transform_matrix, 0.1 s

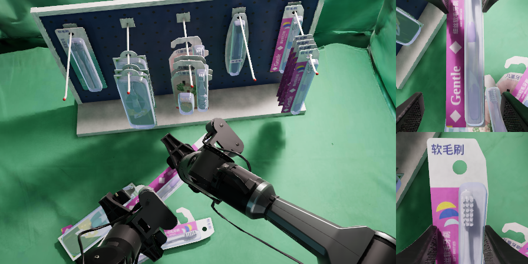R 332 44 158, 43 23 -87, -61 -64 -47, 40. L 239 125 171, 71 -13 -69, -60 -63 -50, 72. Camera -8 4 908, 49 2 -87, 0 -100 -2
right matrix: 0.666 -0.611 0.429 0.332 -0.734 -0.638 0.230 0.044 0.133 -0.468 -0.874 0.158; gripper: 0.040
left matrix: 0.375 -0.596 0.710 0.239 -0.766 -0.631 -0.125 0.125 0.523 -0.497 -0.693 0.171; gripper: 0.072

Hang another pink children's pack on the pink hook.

right matrix: 0.738 -0.446 0.506 0.364 -0.632 -0.720 0.287 0.004 0.237 -0.532 -0.813 0.162; gripper: 0.029
left matrix: 0.548 -0.624 0.557 0.231 -0.706 -0.703 -0.092 0.142 0.449 -0.343 -0.825 0.165; gripper: 0.099
